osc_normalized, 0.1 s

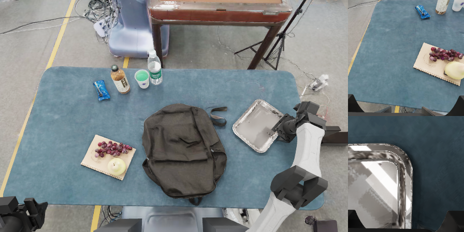R 453 -498 18, 22 -13 -97, -71 -70 -7, 41. L 174 417 237, 72 9 -69, 6 -100 -7, 50. Camera 206 -7 878, 38 -1 -92, -2 -100 0

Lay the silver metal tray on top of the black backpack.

[-0.003, 0.000, -0.004, 0.000, 0.000, 0.000, -0.12, 0.000, 0.000, 0.000, 0.000, 0.000, 0.000, -0.35]
